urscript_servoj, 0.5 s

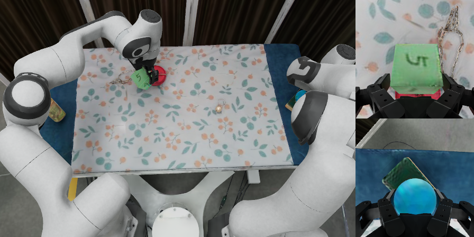R joints -16 28 -7 -117 5 144 10, 553 -476 57, 0 0 -100, -99 -17 0, 60. L joints 52 67 -73 -104 71 101 140, 597 200 62, -11 13 -99, 77 64 0, 85. Camera -30 22 1121, 38 2 -92, 9 -100 2
servoj([-0.2731, 0.4857, -0.1144, -2.0381, 0.0941, 2.5178, 0.1659]) # right
rq_move(74) # right
servoj([0.9100, 1.1773, -1.2821, -1.8142, 1.2453, 1.7588, 2.4423]) # left
rq_move(0) # left

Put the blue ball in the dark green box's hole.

rq_move(175) # right
servoj([0.9092, 1.1682, -1.2812, -1.8142, 1.2435, 1.7553, 2.4442]) # left
rq_move(13) # left
